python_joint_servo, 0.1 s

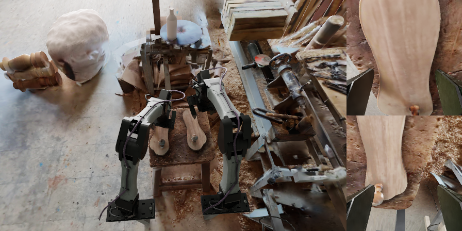R joints 8 118 105 -64 -1 -4, 413 -154 115, 23 5 -97, 20 -98 0, 87. L joints -21 123 91 -45 -2 -8, 396 61 22, 22 -4 -97, -22 -98 -1, 87. Camera -118 26 952, 54 -3 -84, -6 -100 0
right.servo_j([0.132, 2.056, 1.829, -1.112, -0.021, -0.069])
right.gripper.move(0.087)
left.servo_j([-0.366, 2.141, 1.588, -0.790, -0.036, -0.140])
left.gripper.move(0.087)

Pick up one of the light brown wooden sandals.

left.servo_j([-0.364, 2.149, 1.585, -0.777, -0.035, -0.139])
